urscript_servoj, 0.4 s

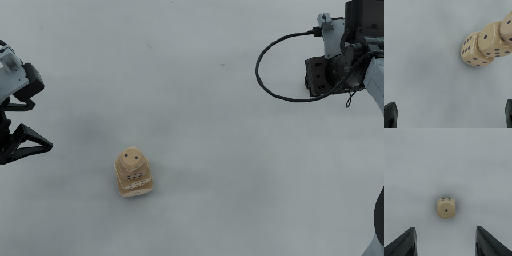R joints -4 113 82 -45 -3 -11, 425 -325 64, 26 4 -97, 15 -99 0, 50. L joints -3 97 73 -62 44 52, 309 178 150, 2 -69 -72, -84 -40 36, 92. Camera 48 7 972, 29 -9 -95, -2 -100 9
servoj([-0.0628, 1.9699, 1.4339, -0.7774, -0.0591, -0.1964]) # right
rq_move(124) # right
servoj([-0.0526, 1.6970, 1.2775, -1.0812, 0.7628, 0.9131]) # left
rq_move(17) # left

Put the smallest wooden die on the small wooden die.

servoj([-0.0626, 2.0079, 1.4168, -0.7241, -0.0603, -0.1959]) # right
rq_move(14) # left
